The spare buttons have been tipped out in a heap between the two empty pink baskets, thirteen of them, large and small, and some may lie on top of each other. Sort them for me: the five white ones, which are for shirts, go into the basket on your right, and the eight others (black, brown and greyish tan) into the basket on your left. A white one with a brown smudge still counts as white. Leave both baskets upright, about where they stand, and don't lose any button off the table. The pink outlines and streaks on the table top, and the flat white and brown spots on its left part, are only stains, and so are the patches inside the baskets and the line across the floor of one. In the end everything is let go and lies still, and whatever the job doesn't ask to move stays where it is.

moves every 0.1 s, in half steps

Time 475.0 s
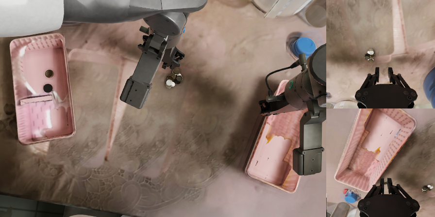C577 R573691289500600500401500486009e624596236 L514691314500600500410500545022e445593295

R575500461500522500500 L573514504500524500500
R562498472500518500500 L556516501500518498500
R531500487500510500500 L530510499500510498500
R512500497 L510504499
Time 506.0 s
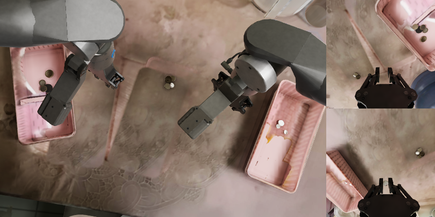C577 R553691293499600500426499567013e610589252 L489691304500600500423500564021e419593289

R629500438498424498500 L613500502500536500500e596526542
R623502441498428500500e582528380 L608500500500536500500e591534532
R610502448500436500500e572548379 L600508501500532498500
R598504451500444502500 L590512500498528498500
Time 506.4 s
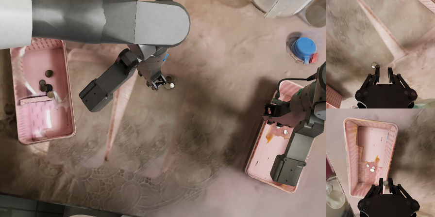C577 R578691282500600500402500520013e625593230 L510692305500600501441500581021e436597295

R575502461498454502500 L570514498498520500500
R560500471498466500500 L556514499498516500500
R529500485500482500500e511526461 L530508497498510500500
R508502495e505518484 L510502497
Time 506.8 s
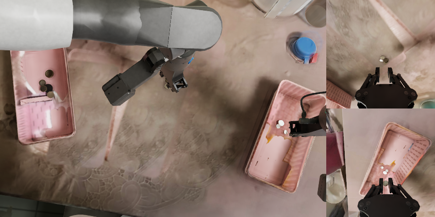C577 R588691277500600500400500499013e630598217 L519694305500600500449500586021e446601296

hold
hold
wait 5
R500520500 L500520500
R500540500 L498540500
